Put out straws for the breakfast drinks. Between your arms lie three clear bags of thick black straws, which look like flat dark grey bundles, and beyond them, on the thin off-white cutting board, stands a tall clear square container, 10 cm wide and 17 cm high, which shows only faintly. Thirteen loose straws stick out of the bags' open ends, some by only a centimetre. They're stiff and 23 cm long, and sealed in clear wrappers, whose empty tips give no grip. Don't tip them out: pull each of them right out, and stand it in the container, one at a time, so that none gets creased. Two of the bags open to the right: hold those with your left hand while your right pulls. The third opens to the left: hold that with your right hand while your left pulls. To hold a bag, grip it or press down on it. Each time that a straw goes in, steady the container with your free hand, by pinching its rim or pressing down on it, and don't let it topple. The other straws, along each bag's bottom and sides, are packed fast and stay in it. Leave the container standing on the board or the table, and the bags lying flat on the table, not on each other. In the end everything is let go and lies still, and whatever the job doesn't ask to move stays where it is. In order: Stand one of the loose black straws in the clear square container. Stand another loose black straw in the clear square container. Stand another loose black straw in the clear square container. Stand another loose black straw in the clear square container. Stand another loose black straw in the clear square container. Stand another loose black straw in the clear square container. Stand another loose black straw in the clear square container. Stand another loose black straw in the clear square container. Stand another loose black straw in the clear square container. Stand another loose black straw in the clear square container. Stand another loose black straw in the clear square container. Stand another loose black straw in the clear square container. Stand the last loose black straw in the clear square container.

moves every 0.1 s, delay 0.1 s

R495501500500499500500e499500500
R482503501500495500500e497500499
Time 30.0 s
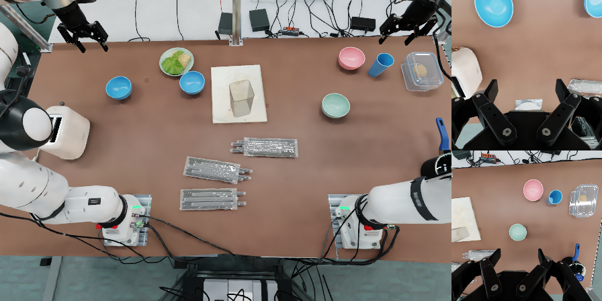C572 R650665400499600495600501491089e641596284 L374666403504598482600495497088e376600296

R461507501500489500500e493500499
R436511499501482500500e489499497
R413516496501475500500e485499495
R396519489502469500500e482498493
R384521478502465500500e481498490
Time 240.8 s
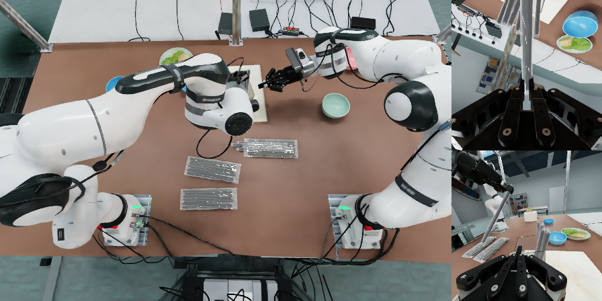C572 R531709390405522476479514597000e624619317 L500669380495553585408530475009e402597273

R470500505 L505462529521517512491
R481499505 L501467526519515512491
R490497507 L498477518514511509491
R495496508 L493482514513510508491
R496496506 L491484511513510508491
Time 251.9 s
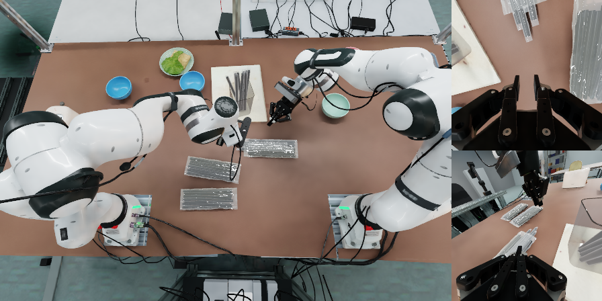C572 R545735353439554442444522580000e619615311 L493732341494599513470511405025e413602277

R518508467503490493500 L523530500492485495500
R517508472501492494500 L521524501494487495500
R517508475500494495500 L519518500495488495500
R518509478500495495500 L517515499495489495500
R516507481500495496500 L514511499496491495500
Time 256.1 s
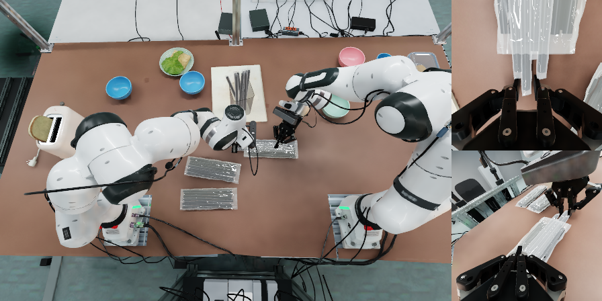C572 R555751331455557431438536570000e615617312 L506761340501600500494501400025e433619284

R500513500 L498502500500499501474
R500513500 L498501501500499501476
R499513500 L498500501500500501490
R499512500 L498499501500500501490
R499512501 L498499501500500500490
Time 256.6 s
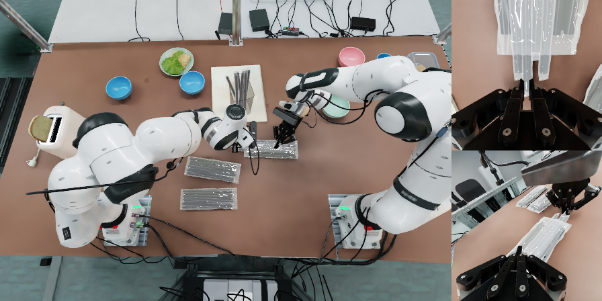C572 R555751331455557431438536569000e615617312 L506762340500600500494500400009e434620284

R501512499 L494488500
R503512498 L490478499
R503512498 L480478495
R503512498 L471480490
R503512498 L458484488
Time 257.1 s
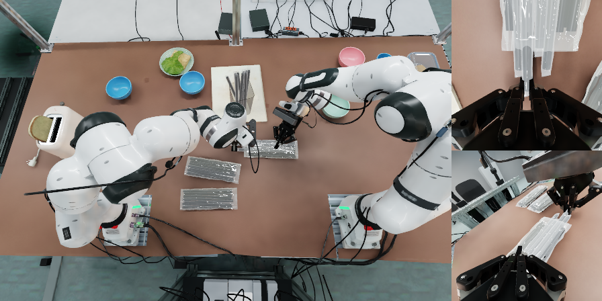C572 R555751331456556430437536569000e615617312 L504760341500600499495499400009e433618284

R503512498 L449488486
R503512498 L446490486
R503512498 L445491486
R503512498 L446491486501502499490
R503512498 L446490486501502498490
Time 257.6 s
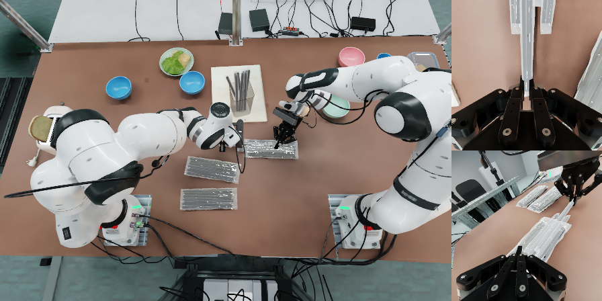C572 R555751331456556430437536569000e615617312 L489759340498600499496499400009e426612283

R503512499 L447488488501503498490
R503512499 L448486490501503498490
R503512499 L449483491501503498490
R503512499 L449481492501503497490
R503512499 L453479498501503497490
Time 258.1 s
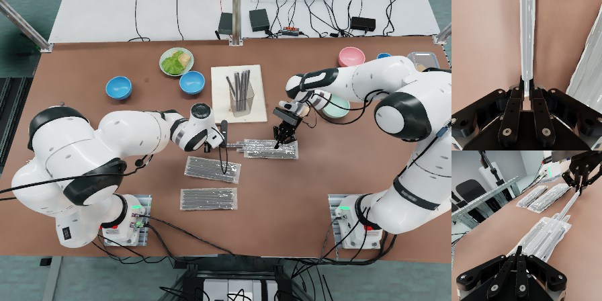C572 R555751331456556430437536569000e615617312 L471758340497600499497499400009e419607282

R503512499 L456478504501504497490
R503512499 L468470504501504498490
R503512499 L478462502501504498490
R500501505502500501500 L490456498502505499490
R497490511505500502500 L497453496502505499490
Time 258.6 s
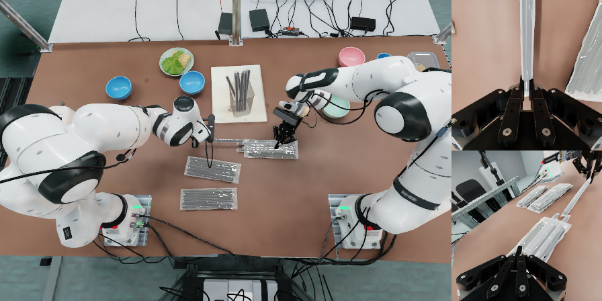C572 R555751331456556430437536569000e615617312 L459751345498600500496500400009e409601281

R493478519508501503500 L503458496504506501490
R490466526510501504500 L508463498505507502490
R487455530512501505500 L511469502506508503490
R489460525510501504500 L509478501505506502490
R488456531508504506500 L515470508508509505490
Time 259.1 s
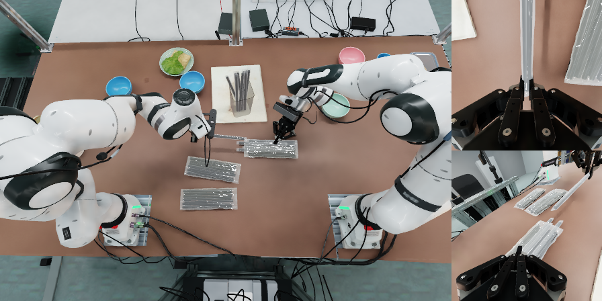C572 R553745336454560435436529571000e617614309 L462739347496600505488504401009e400597279

R487454538507507508500 L521460514511513508490
R487458541504509509500 L527453517513515509490
R485462541500512510500 L529450518513515508490
R485468537498512511500 L525455515512513507490
R485472536496512511500 L522458515512513507490
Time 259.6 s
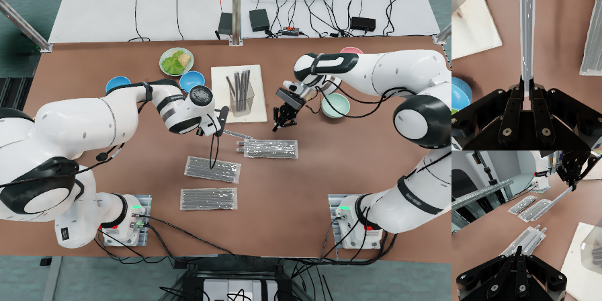C572 R550733348446561442439519577000e620609305 L470726353488597519472515405009e401597277

R484473537496512511500 L521459515512513507490
R484475536496512511500 L520461514511513507490
R483476539495512511500 L522460514512513507490
R483476540495512512500 L523460515513514508490
R484478538495512511500 L522463514512514507490
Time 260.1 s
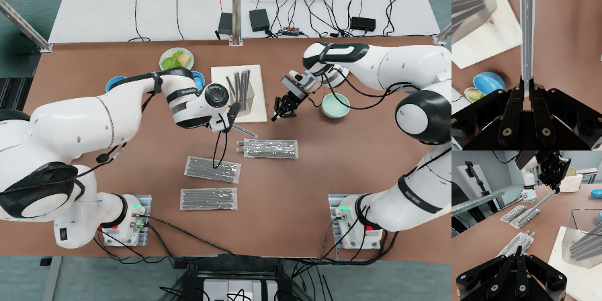C572 R548726358434554448448516584000e623610307 L478712360484593534456524414009e401597276

R484477540495512511500 L523463515513514508490
R484475542495513512500 L523463517513515509490
R484475539495512511500 L521467516512514509490
R484474541495512511500 L523466518513515509490
R484473543494513511500 L525465520514516510490
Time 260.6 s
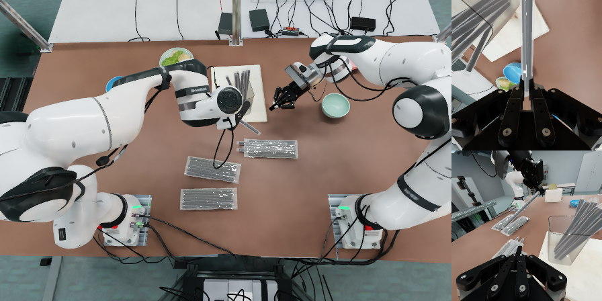C572 R545721368422545455457514589000e624613311 L486699366483585550442532425009e402597275

R485475539494511510500 L522469517512515509490
R484474541494512511500 L523467517513515510490
R482472544494513512500 L524465518514516511490
R483475539495512511500 L521470515512514509490
R477475538495511511500 L523468516513515510490
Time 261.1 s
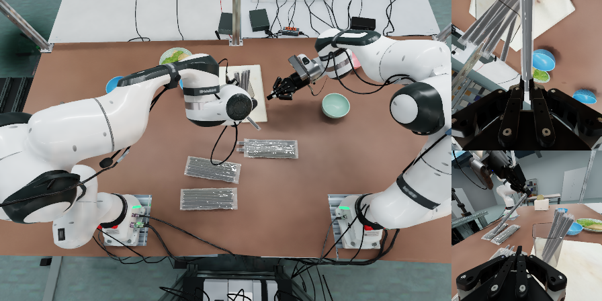C572 R542715380413535465467514593000e625615314 L493687373484574565428536441009e404598274

R470475538495512512500 L523465518515517511490
R472477532495510510500 L519471514513514509490
R465482528497509509500 L520470514513515510490
R459485526498508508500 L522466516515516511490
R455488521499507507500 L523463518517518512490
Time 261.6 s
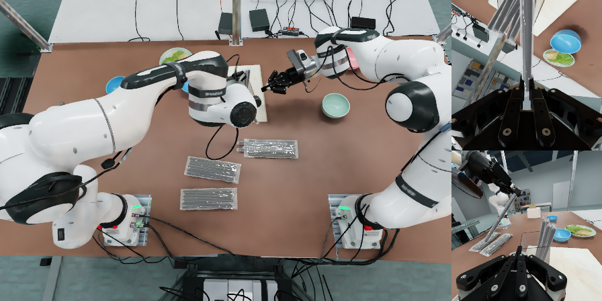C572 R535711387407526472475514596000e624618316 L498676380488562578416536459009e405598274

R454492516500506505500 L524462518518519513490
R465493514500505504500 L522464518518520513490
R477492514500504503500 L520467517518520514490
R487490515500504503500 L515477511513515510490
R492489516500504504500 L511481508512515510490
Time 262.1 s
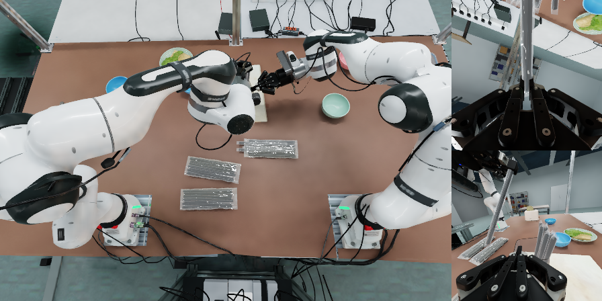C572 R524711388406524474477513596000e621620318 L504662388497541591406529484009e405598274

R493488516499504504500 L509482507513515511490
R493489516499504504500 L507486504511514510490
R494491513499503503500 L502491501510513510490
R496495508 L499493499509513509490
R497497504 L497495497509512508490
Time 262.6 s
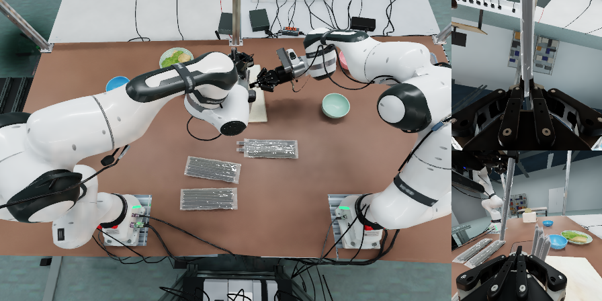C572 R523709391405521477479512597000e621621318 L506655393504525597402519499009e405598274

R499499501 L496496494506511506490
R499499500 L494498492505510505490
L493498491505510505490
L491499491505510505490
L491500490504509504490
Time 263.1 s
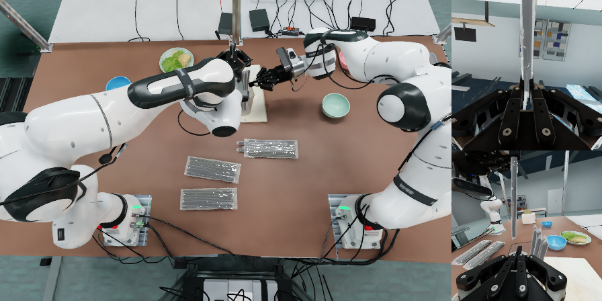C572 R522708392405520477480513597000e621622319 L504653396510515598401509508009e404598275

L493501489502508502490
L495502488500506501490
L497501488499506500490
L499501488499505500490
L499501489499505500490
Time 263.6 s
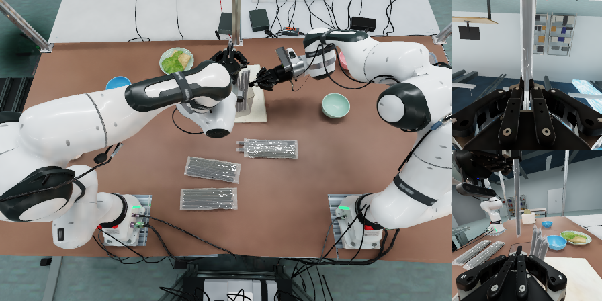C572 R522708392405520477480513597000e621622319 L502653396512512599401505511009e401597275

L499502489499505500490
L499502489499505499490
L499501491499503499490
L499500494
L501499497
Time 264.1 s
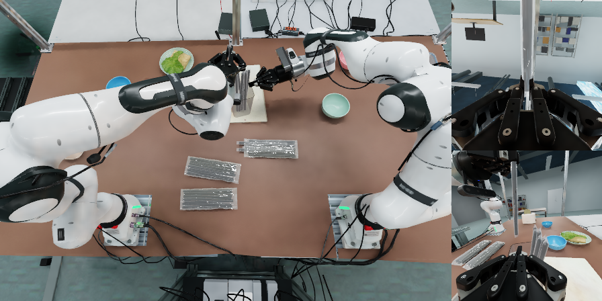C572 R522708392405520477480513597000e621622319 L502653393516513598401506516009e399596274

L502499500
L503500501
L502501502
L502501502
L502501502
L502501502
L502501502
L502501502
L502501502
R501507498499500499500 L508501506
R502514496498500499500 L515501509
R502521494497500499500 L524500513
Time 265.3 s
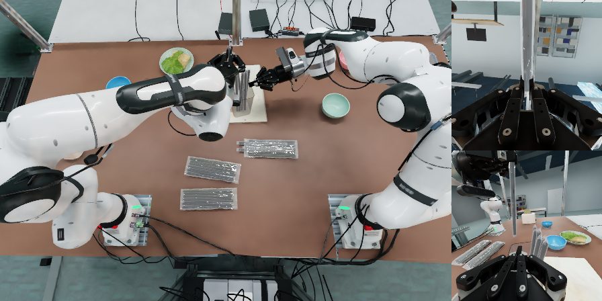C572 R522709392405520478480513597000e621622319 L502653393517513598401506516009e398596274

R502528492496499499500 L530501516
R502531492495499499500 L531504517
R502531493495499499500 L529507517
R501523495497499499500 L521512515
R501516497 L514515513
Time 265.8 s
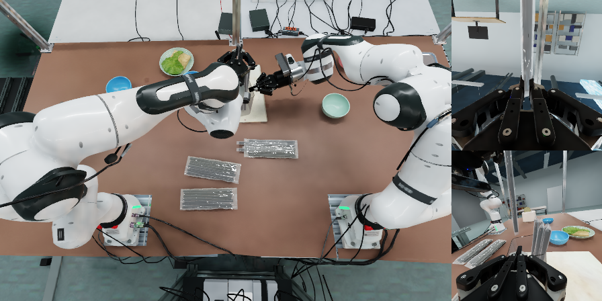C572 R522715390405520477480518596000e621624320 L511654396518511598402504517009e407599275

R502516497 L508524510497499499490
R502516497 L504532508497499499490
R502516497 L501540506497499499490
R502516498 L501544505
R501516498 L501548504
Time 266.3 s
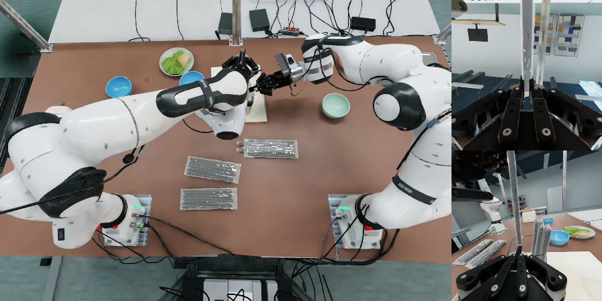C572 R522715390405520477480518596000e621624321 L514664397517512598401504516009e414603276

R501516497 L500549504
R501516498 L499549503
R501516498 L498548503
R501516498 L497546503
R501516498 L497544503
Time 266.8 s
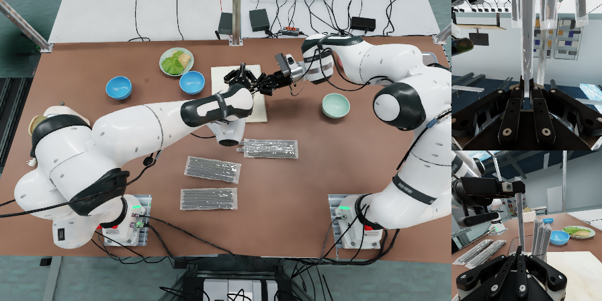C572 R522715390405520477480518596000e621624321 L515682398517513598402505517009e423608277

R501516498 L497530503
R501516498 L497526503
R502516498 L498522503
R501515498 L498520503
R501516498 L498518504
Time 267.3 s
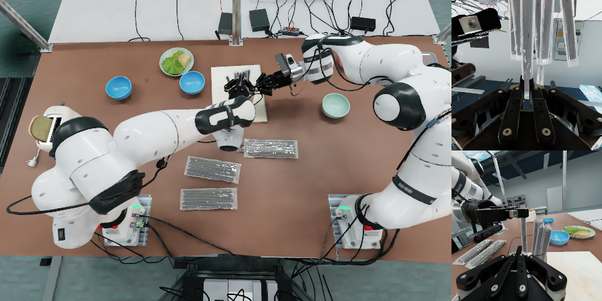C572 R522715390405520477480518596000e621624321 L514695397517514598402504517009e429613278

R502516498 L499516504
R501516498 L499513505
R501516497 L500511505
R502516498 L500509505
R502515498 L500508505
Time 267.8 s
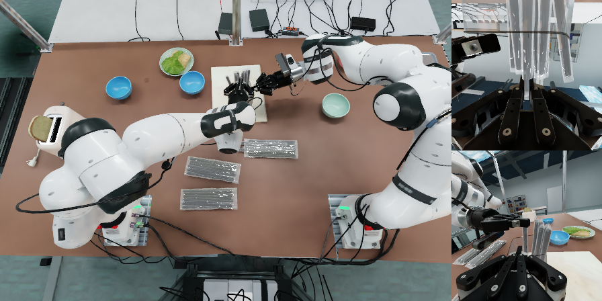C572 R522715390405520477480518596000e621624321 L514702397517514598402504517009e432615278

R501516498 L500508505
R501516497 L501508505
R501516497 L501505505
R501516498 L501503505
R501516498 L500501505
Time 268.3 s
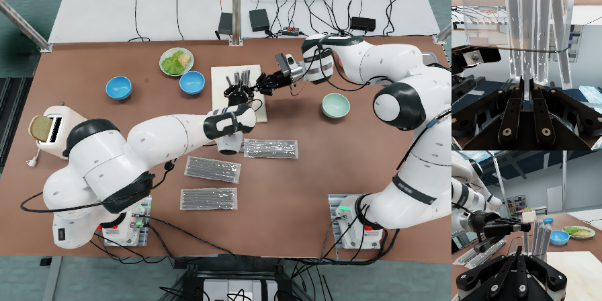C572 R522715390405520477480518596000e621624321 L514705397517514598402504517009e433617279

R502516498 L500499505
R502516498 L500499505
R501516498 L500499505
R501516498 L500500503
R502516498
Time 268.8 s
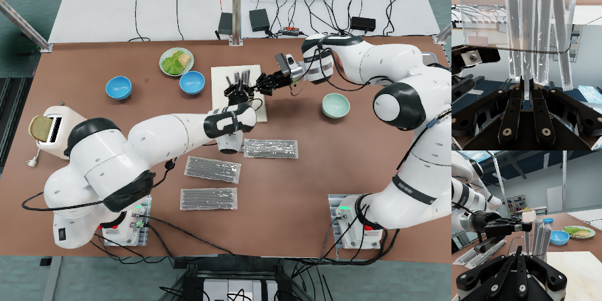C572 R522715390405520477480518596000e621624321 L514704398517513598401505516009e433617279

R501515498
R501515498
R501516498
R501516498
R501515498
R501516498 L500499499500500500516
R502516498 L499499498500500500516
R501516498 L499499497500500500516
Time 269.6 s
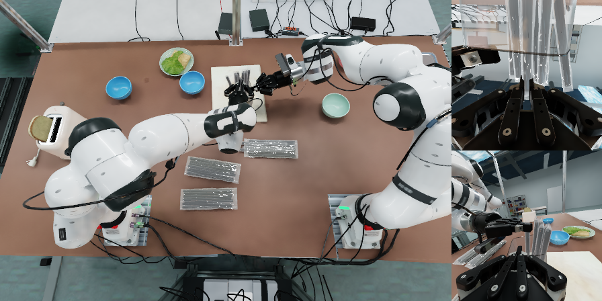C572 R522715390405520477480518596000e621624321 L514705398517513598401505516014e433617280

R501516498 L499499496500500500506
R502516498 L497498486
R501516497 L495497476500500499500
R501506500501499499500 L489495467495498496500
R500497502502499500500 L481493461490496493500
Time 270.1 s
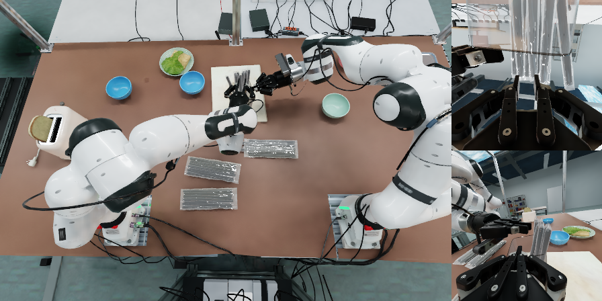C572 R522715390405520477480518596000e621624321 L515705396517512598402506517025e433617279

R500484505504499500500 L472490457484493489500
R500471508507499501500 L465487454479491487500
R505467510507499501500 L462488451476490486500
R510466510507499501500 L462490449475490486500
R522475508506499500500 L464494449474491488500
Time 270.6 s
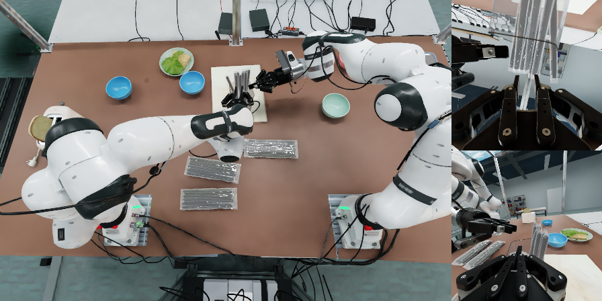C572 R522711392405520478481515597000e621623320 L510702385512526596403523506025e424609276

R532484506504498500500 L466498449474491489500
R538493498503496498500 L469501450474491490500
R541498491502494498500 L472503451475491490500
R537503480503492496500 L475505452475490491500
R532505471503490495500 L477506453475490491500
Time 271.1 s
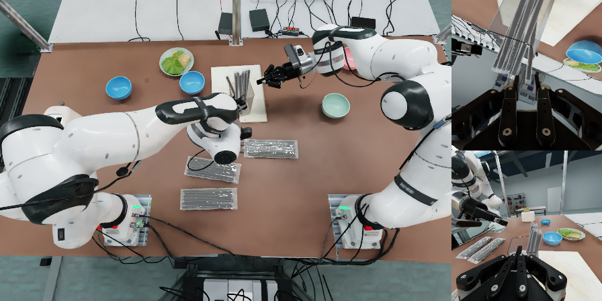C572 R532710395405523477480513597000e624621319 L501702371506551586409538484025e410600274

R525507463504488493500 L480508455475490491500
R519507459504488493500 L483509456475490491500
R515507457504487493500 L485512458475489492500
R513508456504487493500 L487513460476489492500
R512509456504487492500 L490515462477488492500
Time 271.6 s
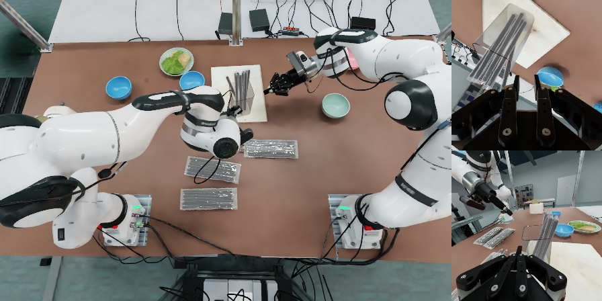C572 R540716385411532466469514594000e625619318 L497706358499573568419539457025e403597273

R512510457504487492500 L492517463477488492500
R513510458505488492500 L495519465477487492500
R514511459505488492500 L497521468478486492500
R514511459505488492500 L501524471479485492500
R514511459505488491500 L504527473480484493500
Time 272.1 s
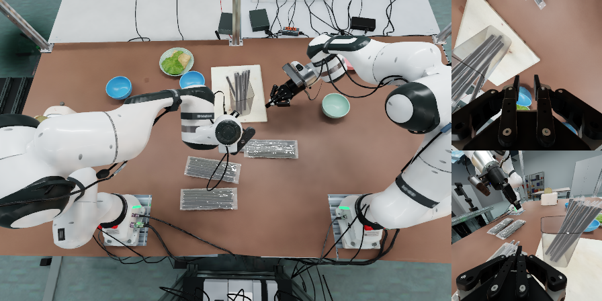C572 R542724371421541455458517589000e624617315 L495713347495589546434532432025e403597273

R514512460505488491500 L509532477481483493500
R514512460505488491500 L514534480482483494500
R514512460505488492500 L519536484483482494500
R515511460505488492500 L522538487484482494500
R515511460505487492500 L525539490485481493500
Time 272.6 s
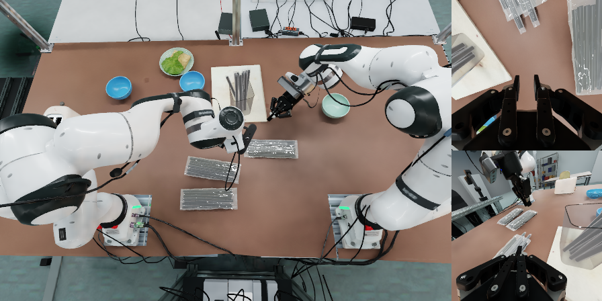C572 R544731357432550446449520583000e621615312 L496724338493597523456518412025e409600274

R516511461505487492500 L527540492486480493500
R515512462505488492500 L528541494488480493500
R515511464504489493500 L528538496490480493500
R513506472503492495500 L524528498493485494500
R513506476502493496500 L521522498494488495500
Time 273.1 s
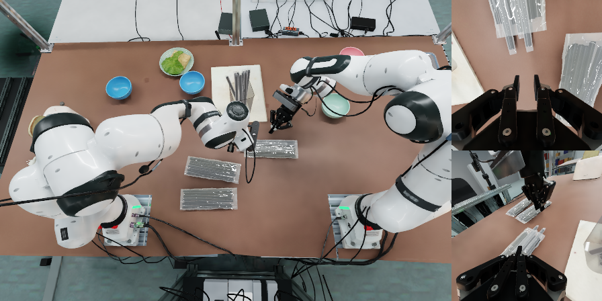C572 R547739345445558439440524577000e618614309 L502740335495600507480506402025e421607278

R514506480501494496500 L518516498495490495500
R514507482500495496500 L516513498496491495500
R512505485500495497500 L514510498496492496500
R510505488500496497500 L511509498497494496500
R508504491500497498500 L510509498498496496500
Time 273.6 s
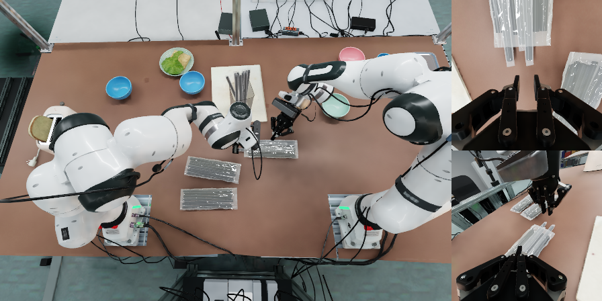C572 R550743339450559436438527574000e617613309 L506747335496600502491502400025e427612280

R507505492500497498500 L509509499498497496500
R507505493500497498500 L508509498498498497500
R507506493500497498500 L508508499498498497500
R507506493499497498500 L508508499499498497500
R507504494500497498500 L509506499499498496500
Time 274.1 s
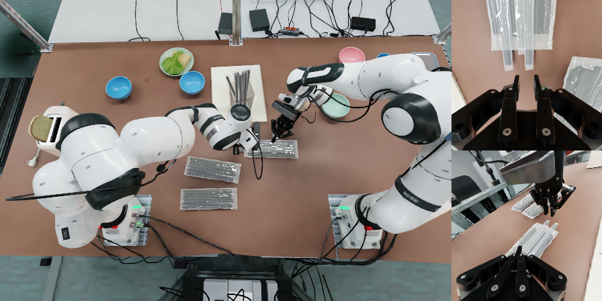C572 R550745337451559435438529573000e617614309 L506751335496600501493501400025e429614281

R507502495 L508503499499498496500
R506500497 L508500498498498496500
R505499497 L507498498498499497500
R505498497 L507498499498499497500
R505498497 L507498499499499497500
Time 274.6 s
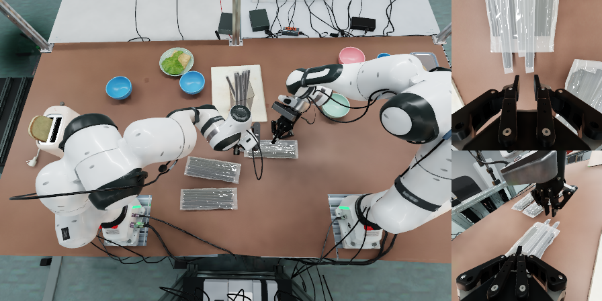C572 R551746336452559435438530573000e616615310 L507752335497600501494501400025e430615281

R504498498 L505499499
R503497498 L503499499
R502496499
R501496499
R501496499
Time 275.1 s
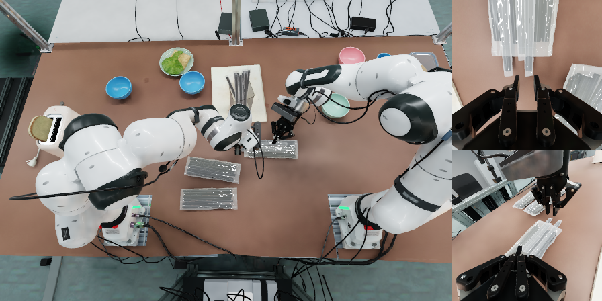C572 R552747336454560434437530572000e616614309 L509752334499600500495500400025e430615281

R501496499
R501497498
R501498498
R501499498
hold
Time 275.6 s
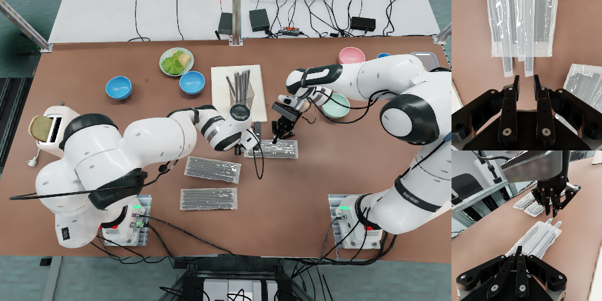C572 R552746335454560434437530571000e616614309 L509752334500600500494500400025e430615281

hold
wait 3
R502506497498500500500 L499509497
R503511494497500499500 L500518495
R504515492496501499500 L503526495
R504517492496501499500 L506531496
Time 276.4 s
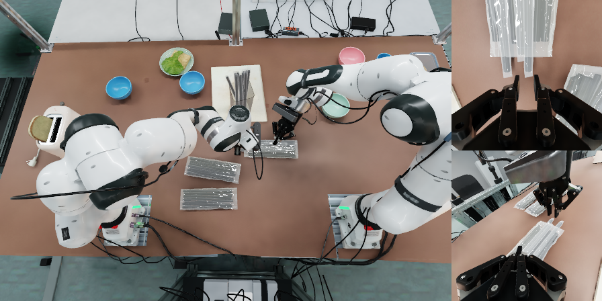C572 R553746334455559434437531571000e616614309 L508754334500600500494500400025e431615281

R503518494496500499500 L511525497
R501518495496500499500 L516517499
R500517497497500499500 L517508501
R500517497497500499500 L515502502
R499515498 L510500501
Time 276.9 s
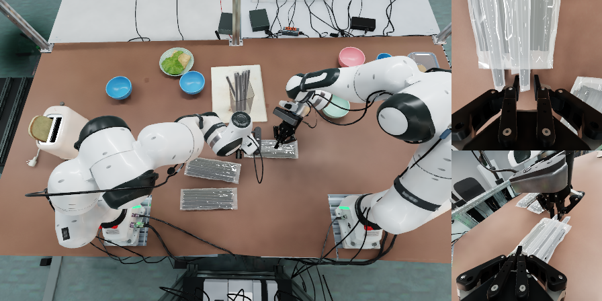C572 R555750330456558431438535570000e615615310 L510761333500600501494500400025e435620282

R499514499 L507499500
R499513500 L505500499
R499513500 L504500499
R499513500 L502501498499499501474
R499513500 L500501499499499501474
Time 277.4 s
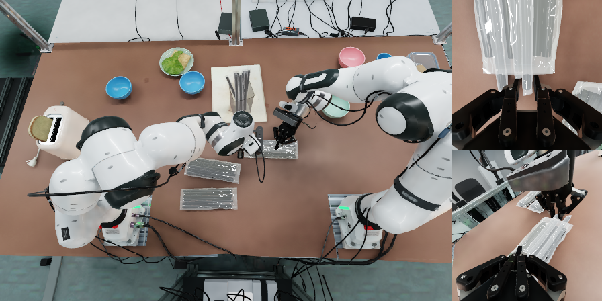C572 R555751330456557431438536569000e615616311 L512761333500600501494501400025e435620282

R499513500 L499501499500499501476
R499513501 L499500500500499500490
R498512501 L499500500500499500490
R498512501 L498500500500499500490
R500512500 L494489501
R502512498 L490478501
R502512498 L480478498
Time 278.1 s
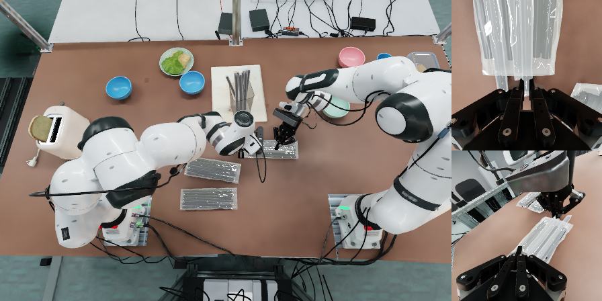C572 R555751330456557431438536569000e615616311 L512761333500600500494500400009e435620282

R502512498 L470480493
R502512499 L457485489
R502512499 L448489487
R502512499 L444490489
R502512499 L443490491
